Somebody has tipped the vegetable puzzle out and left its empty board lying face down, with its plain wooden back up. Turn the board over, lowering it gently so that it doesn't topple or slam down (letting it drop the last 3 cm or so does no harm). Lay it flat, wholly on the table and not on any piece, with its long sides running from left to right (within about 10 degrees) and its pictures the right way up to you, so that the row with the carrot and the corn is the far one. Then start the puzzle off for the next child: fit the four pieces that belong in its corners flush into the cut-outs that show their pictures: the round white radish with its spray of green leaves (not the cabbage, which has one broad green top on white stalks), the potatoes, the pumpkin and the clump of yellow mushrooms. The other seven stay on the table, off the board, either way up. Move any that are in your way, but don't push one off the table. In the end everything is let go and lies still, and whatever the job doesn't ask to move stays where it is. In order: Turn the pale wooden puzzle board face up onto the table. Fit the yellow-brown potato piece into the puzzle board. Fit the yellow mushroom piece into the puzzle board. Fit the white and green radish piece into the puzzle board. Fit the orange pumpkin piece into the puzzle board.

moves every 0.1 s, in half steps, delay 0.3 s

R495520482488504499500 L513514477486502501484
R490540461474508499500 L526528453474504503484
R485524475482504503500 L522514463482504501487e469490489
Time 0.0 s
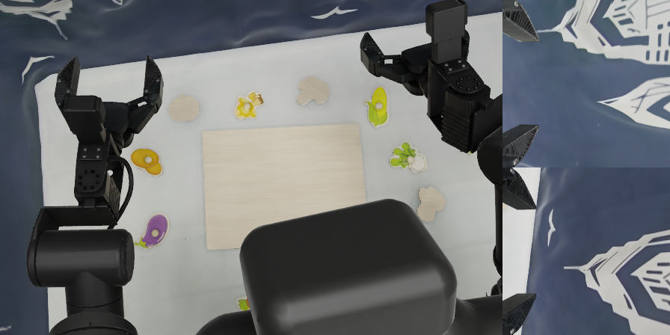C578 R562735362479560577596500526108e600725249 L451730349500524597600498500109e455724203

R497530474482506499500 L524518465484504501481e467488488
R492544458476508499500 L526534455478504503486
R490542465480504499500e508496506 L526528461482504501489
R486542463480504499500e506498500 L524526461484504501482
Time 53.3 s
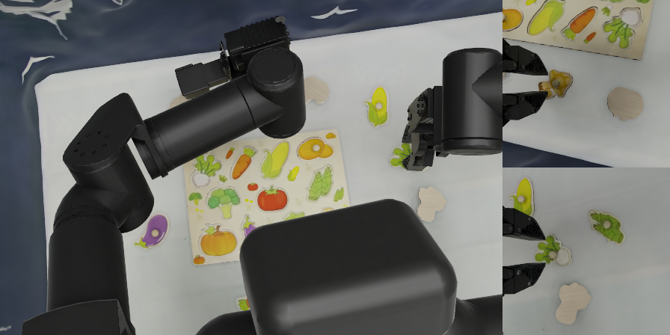C578 R574776316500600500496500400034e626655301 L505778342500600500469500595026e460699287

L494516500
L494514500
L494514500
L496512502
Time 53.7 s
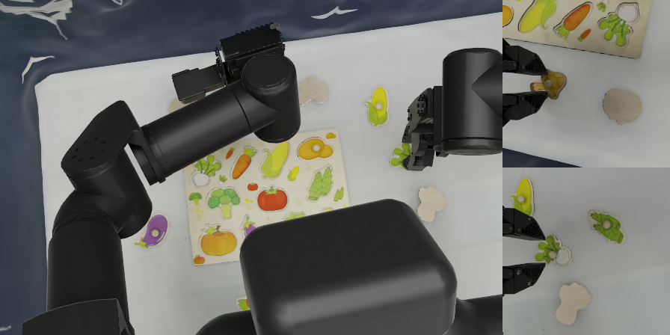C578 R574776316500600500496500400034e626655301 L503782342500600500470500595026e459701286

L496508502
hold
hold
hold
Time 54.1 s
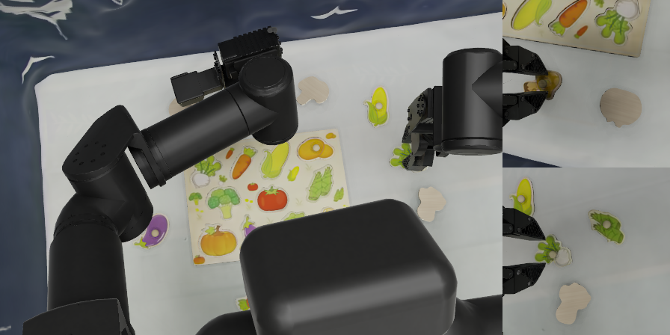C578 R574776316500600500496500400034e626655301 L503785342500600500469500595026e459702285

L500500502500502500474
L500500502500500500474
L500498500500500500483
L500498500500500500489
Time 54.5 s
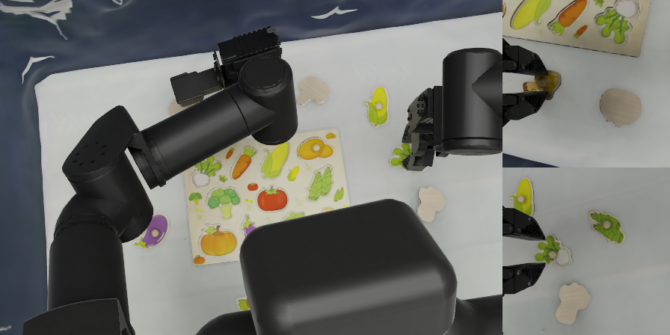C578 R574776316500600500496500400034e626655301 L503785342500600500470500595021e459702285

L500500500500500500489
L498500500500500500489
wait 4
L502474498
L502448496
L510446492502514500490
L517458483502526502490
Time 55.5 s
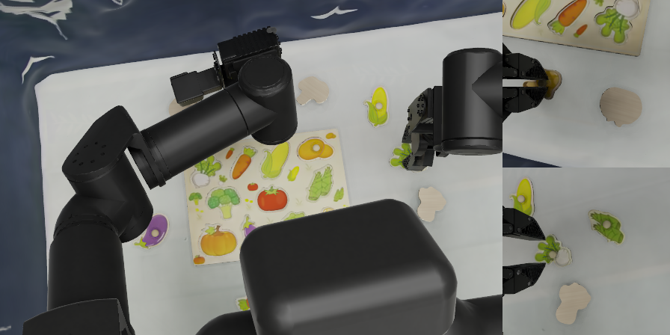C578 R574776316500600500496500400034e626655301 L503784341500600499469501595012e459701285

L521478471502534502490
L523488469502538500490
L524498461500538500490
L524498461500540500490
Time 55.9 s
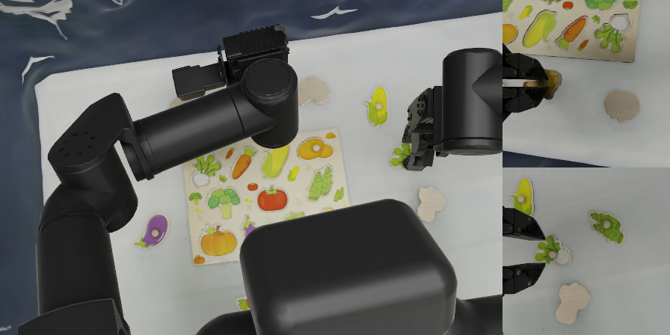C578 R574776316500600500496500400034e626655301 L505775338500600500481500598012e455698287

L526500461500540500490
L524500463500538500490
L526500461500538500490
L524498461502538502490
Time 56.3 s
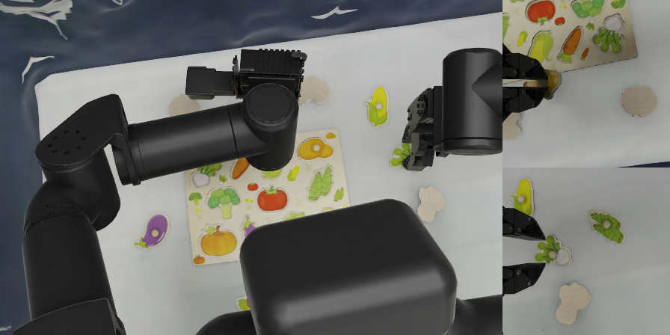C578 R574776316500600500496500400034e626655301 L511775330500600500509500600012e450696287

L526498461502540502490
L526500461500540500490
L524500461500538500490
L524500461500538500490e499478514
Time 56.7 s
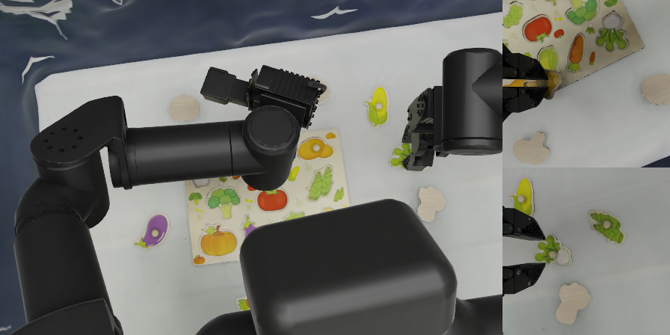C578 R574776316500600500496500400034e626655301 L516774322500600500536500593012e448694288

L526500461500540500490e503476516
L526498465502540500490
L528498461500538500490
L528498461500538500490
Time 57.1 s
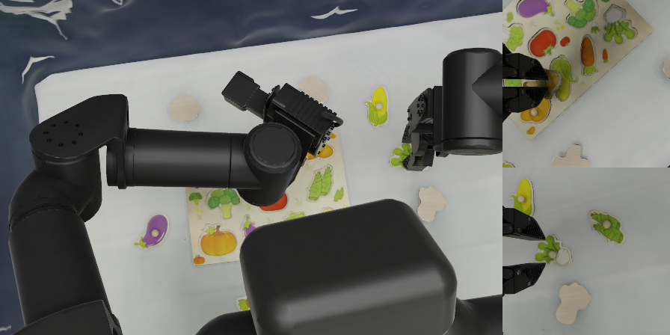C578 R574776316500600500496500400034e626655301 L521775314500600499560500580012e447692289

L528498461502540500490
L528500461502540500490
L530500459500540500490
L528500461500538500490
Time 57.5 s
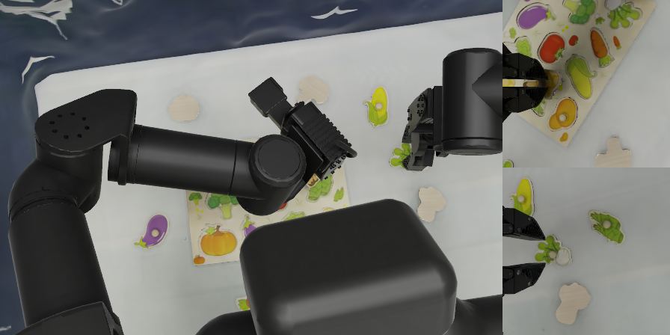C578 R574776316500600500496500400034e626655301 L527774306500600500580500560012e448689291

L528498463500538500490
L528498461500540500490
L530500463502540500490
L528500463502538500490
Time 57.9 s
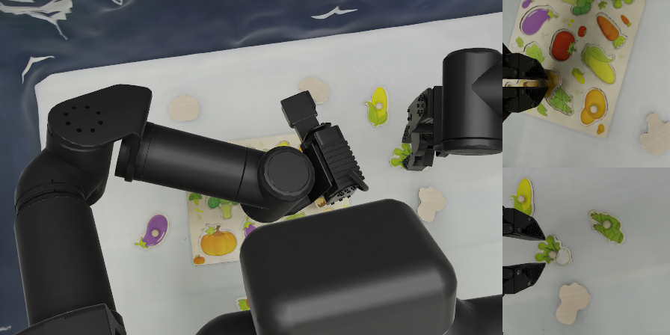C578 R574776316500600500496500400034e626655301 L532775298500600499593500536012e452686293

L517500479500522500490
L513504485500520500490
L513510483500526500490
L513508483500524500490
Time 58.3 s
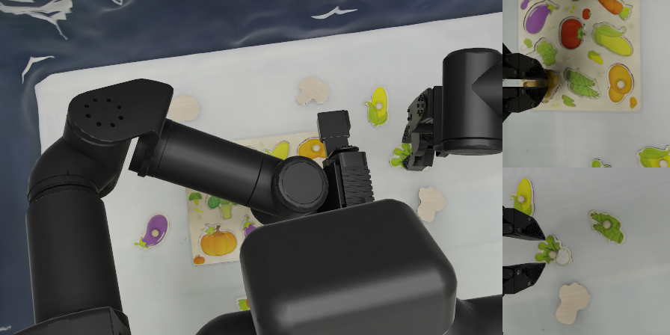C578 R574776316500600500496500400034e626655301 L538774289500600500600500509012e457684295

L506512494502510500490
L506514498e502520492
L504516496e499524488
L504516492
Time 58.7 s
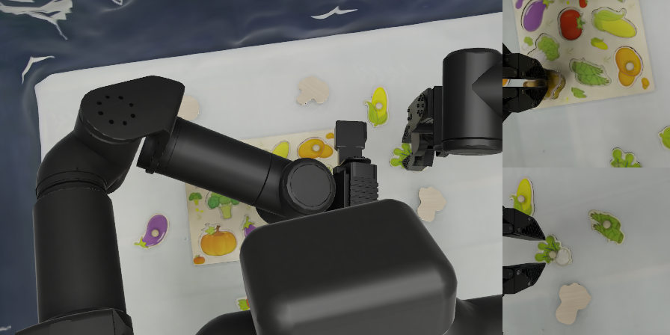C578 R574776316500600500496500400034e626655301 L539776287500600500600500495012e459684296

L502516496
L504516496
L504512494
L502506496
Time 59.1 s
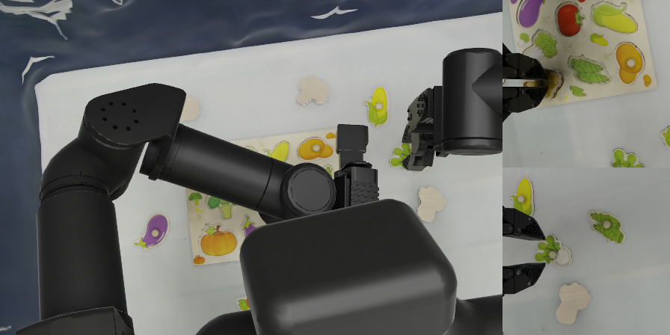C578 R574776316500600500496500400034e626655301 L540779286500600501600500495012e460687295

L502502496e496510494
Le496510494
hold
hold
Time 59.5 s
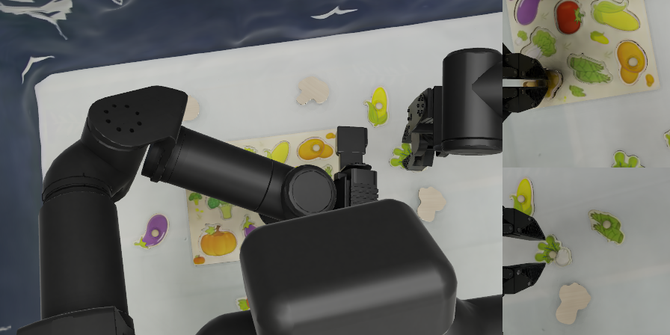C578 R574776316500600500496500400034e626655301 L540780286500600501600500495012e460688294

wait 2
L498502500
L496506500500498500490
L498508500
L498508500
L498508500
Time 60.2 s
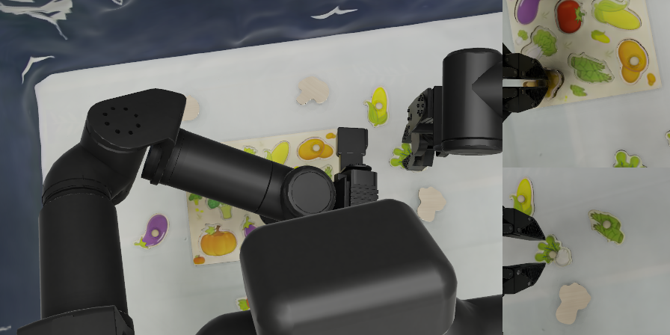C578 R574776316500600500496500400034e626655301 L540781286500600500600500495012e460689293

L500508498
L500508498e496516492
L500508498e496516490
L500508498
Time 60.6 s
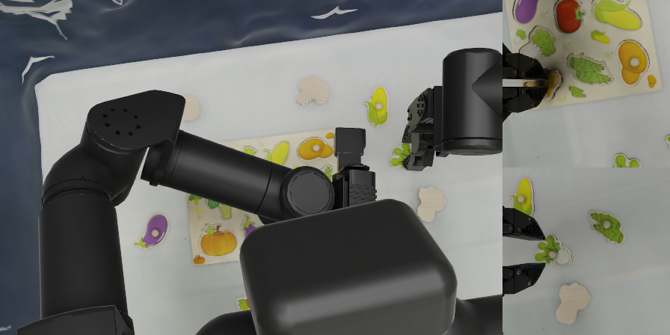C578 R574776316500600500496500400034e626655301 L540782286500600500600500496012e459689293

L500508500
L500504500
hold
hold
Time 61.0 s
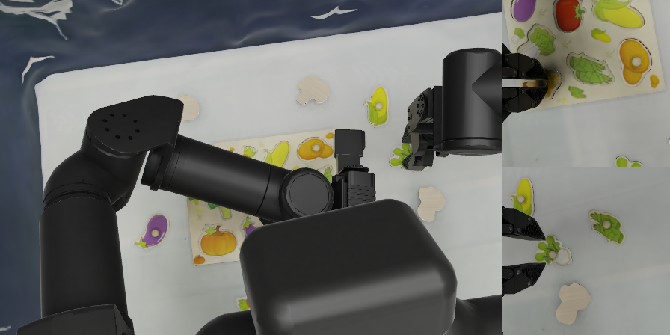C578 R574776316500600500496500400034e626655301 L540783286500600500600500496012e459691292

hold
L500502496
L500500494
L500500494
L500500494
hold
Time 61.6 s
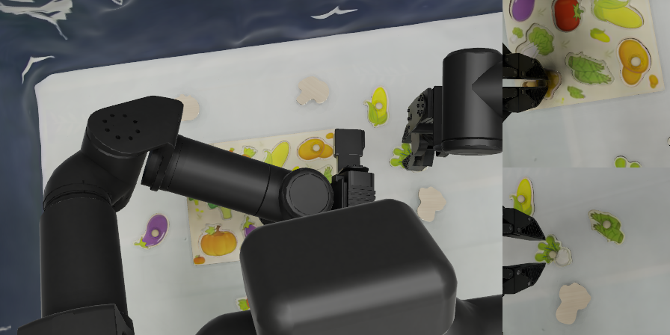C578 R574776316500600500496500400034e626655301 L540784286500600501600500496012e459692292

hold
hold
hold
hold
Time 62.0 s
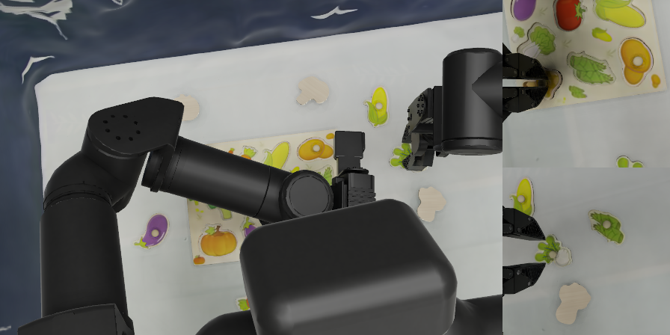C578 R574776316500600500496500400034e626655301 L540784285500600500600500496012e459692292

L500502500
L500504500
L498504500
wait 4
L500500500500500500515
L500500500500500500515
L500476496500500500512
L498452492500500500505
L497456488500514498500
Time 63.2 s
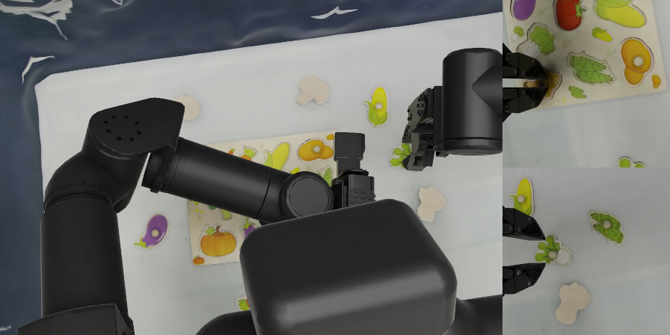C578 R574776316500600500496500400034e626655301 L540784285500600500600500496017e459692292

L493472484500528498500
L489486475500534500500
L487492471500536500500
L488496467502536500500
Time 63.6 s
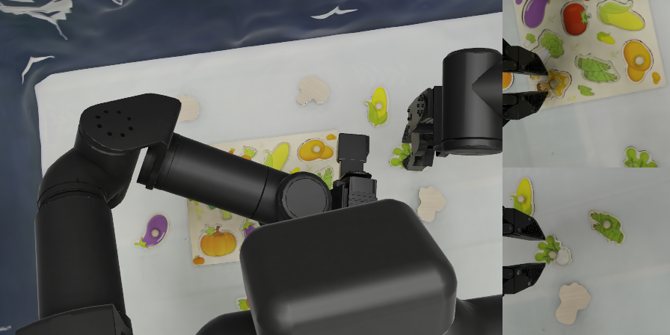C578 R574776316500600500496500400034e626655301 L539778282500600500599500489025e458689293

L488496467502536500500e502494502
L488496465500536500500e502498502
L488498465500536500500
L488498465500536500500
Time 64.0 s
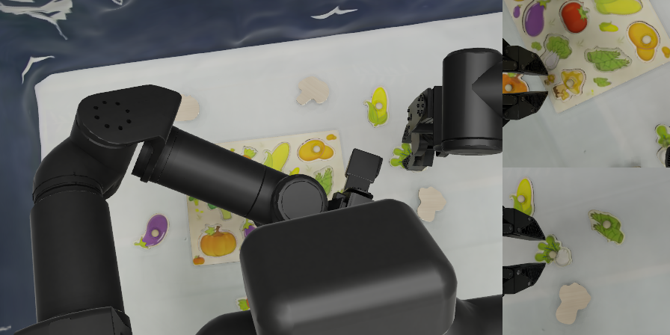C578 R574776316500600500496500400034e626655301 L537776276500600500593500464025e457686295

L488496465502536500500
L488496467502536500500e506502500
L488496465500538500500e506508496
L495496478500520500500
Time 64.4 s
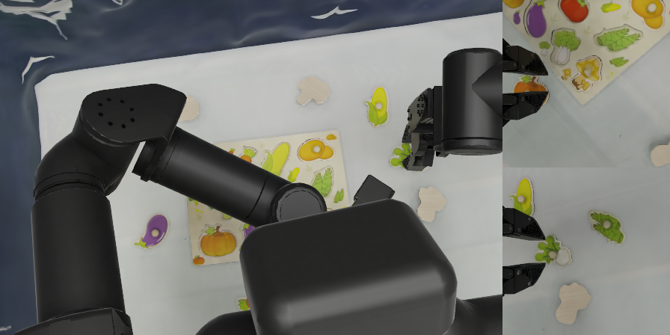C578 R574776316500600500496500400034e626655301 L534776268500600500581499441025e458684295

L497496482500518500500
L497498478500522500500
L495498480500524500500e504510496
L496498490502514500500e496516492
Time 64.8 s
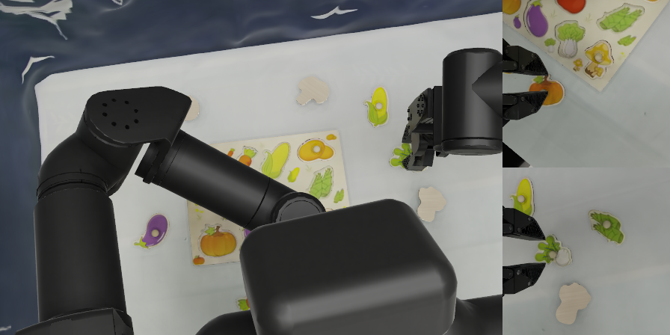C578 R574776316500600500496500400034e626655301 L532776262500600500567500426025e459685295

L498498490500508500500
L499498488500512498500
L499496486500514498500
L495496488500514500500
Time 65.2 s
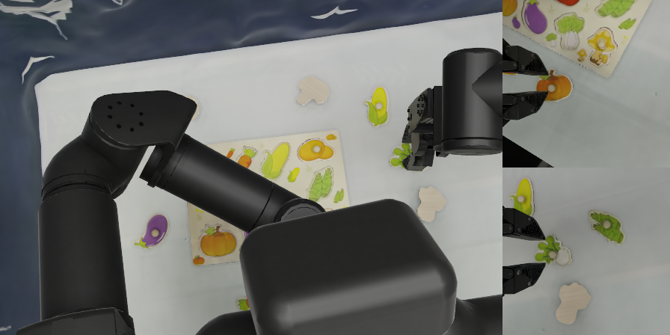C578 R574776316500600500496500400034e626655301 L531776259500600500557500418025e460686295

L497498488500514500500e502510496
L498498494502510500500e498516492
L502498496
hold
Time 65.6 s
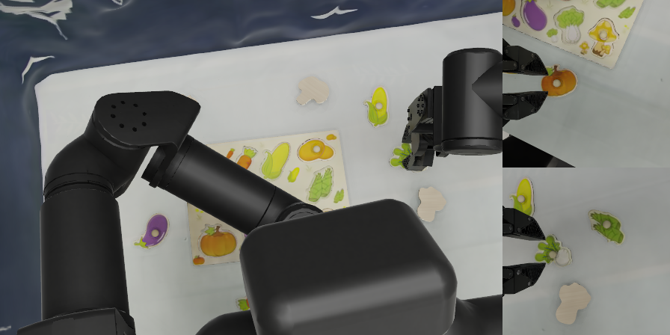C578 R574776316500600500496500400034e626655301 L530776256500600500549500413025e461686295

hold
hold
hold
hold
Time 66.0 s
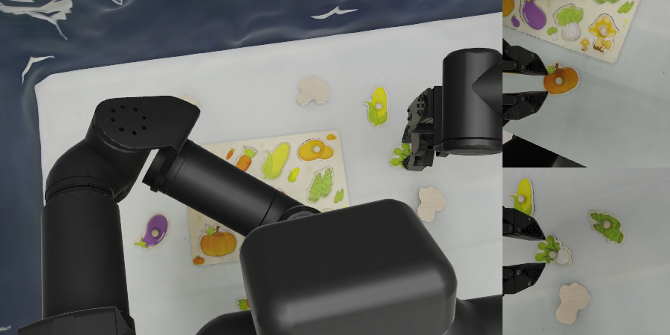C578 R574776316500600500496500400034e626656301 L530775255500600500546500411025e461688294

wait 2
R504514500 L506514506
R508526500 L510526508
R510528496 L510528506
R508522496 L506522502
R504518498 L504518502e499526486
R504516500 L502516500e495530482
R502516500 L504516498
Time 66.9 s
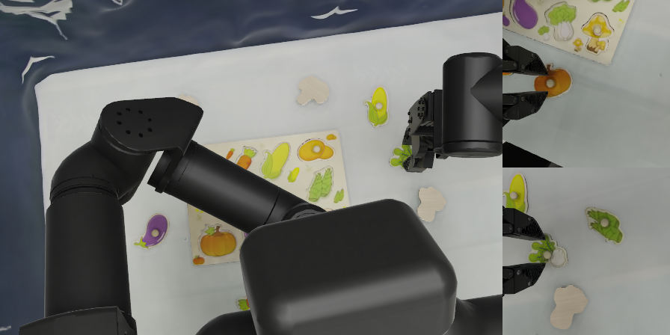C578 R576780316499600500496500400034e625657301 L531779257500600501547500412025e462690293

R502516500 L504516500
R502516500 L502516500
R502514500 L502512496
R502508500 L500506496e496516490
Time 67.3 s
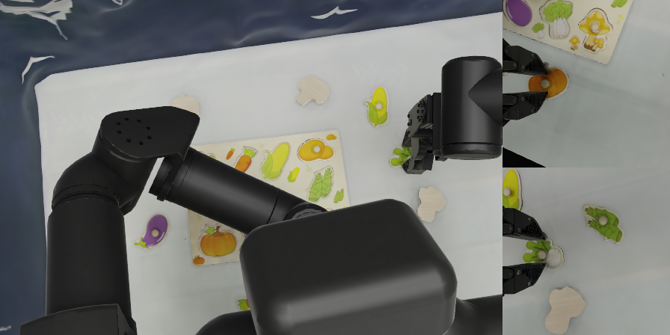C578 R576783316500600500496500400034e625659301 L532783258500600501547501412025e462693291

L500502496e496514490
hold
hold
R500500500502500498466 L500502502500500500474
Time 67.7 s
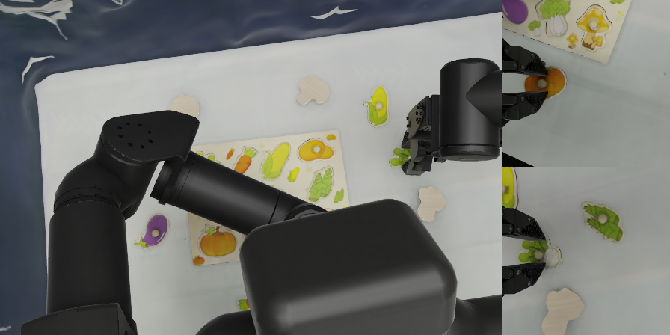C578 R576785316500600500496500400034e624660301 L532785258500600501546500411025e462695290

R500500500502500498466 L500502502500500500474
R498500498500500500477 L500500500500500500483
R500500498500500500490 L500500500500500500489
R502500500500500500490 L500500500500500500489
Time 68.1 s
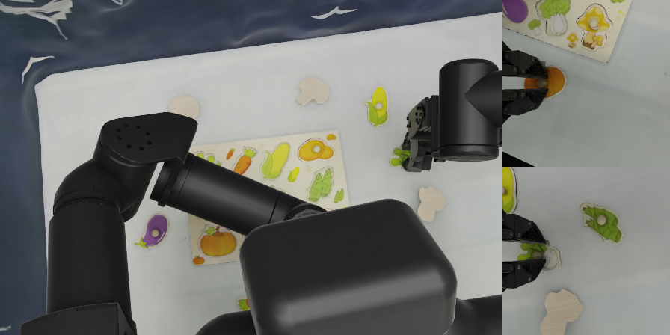C578 R577785317500600501496501400018e624660301 L532785258500600500546500411014e462696289

R502500500500500500490 L500500500500500500489
hold
hold
hold
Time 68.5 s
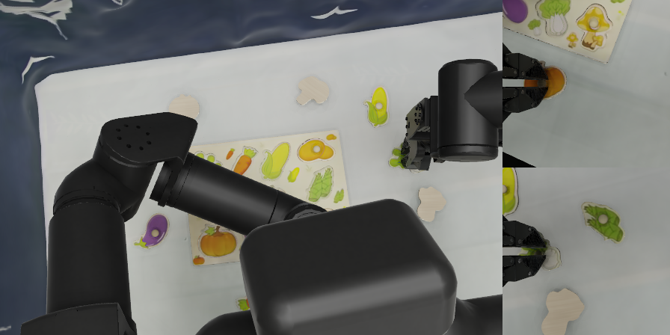C578 R576785316500600501496501400012e624660301 L532785258500600500547500411012e461696290

hold
L500478500
L498454500
L481448511500510500490
L461452522500518500490
L445472529500524498490
L436488531500528498490
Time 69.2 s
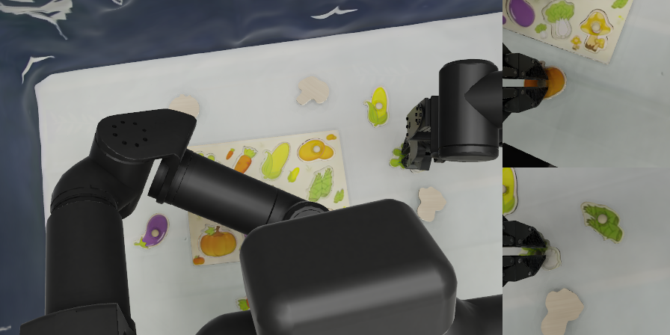C578 R576785316500600501496501400012e624660301 L531779257500600500545500411012e460693291

L449496526502520500490
L451496526502520500490
L441498525500526500490
L451498526502520500490
